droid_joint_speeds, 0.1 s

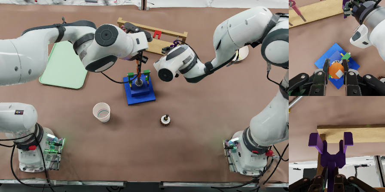R joints 14 24 37 -127 -100 115 -40, 510 -174 148, 83 -24 -50, 26 96 -2, 14. L joints 1 -17 -62 -135 2 153 -32, 318 25 314, 42 -26 -87, -53 -85 -1, 22. Camera -262 6 1100, 44 -1 -90, 1 -100 2

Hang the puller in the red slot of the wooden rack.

[-0.01, -0.01, 0.00, -0.01, 0.00, 0.01, -0.01, 1.00, -0.13, -0.07, 0.14, 0.08, -0.09, -0.15, 0.08, 1.00]
